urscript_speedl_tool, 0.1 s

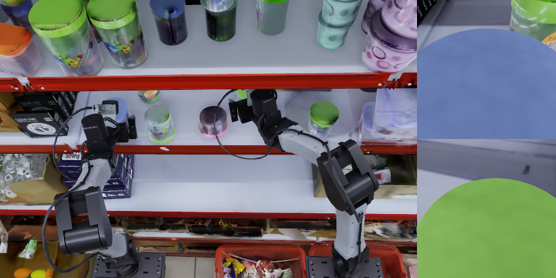R 62 962 739, -30 41 86, 95 0 33, 98. L -346 967 678, 2 43 90, 100 0 -2, 98. Camera 1339, -5 85 52, 100 6 0

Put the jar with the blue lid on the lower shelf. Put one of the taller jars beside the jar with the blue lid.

speedl(in_tool([0.000, 0.000, 0.000, 0.00, 0.00, 0.00]), a=5) # right
rq_move(0) # right
speedl(in_tool([0.000, 0.000, 0.000, 0.00, 0.00, 0.00]), a=5) # left
rq_move(0) # left
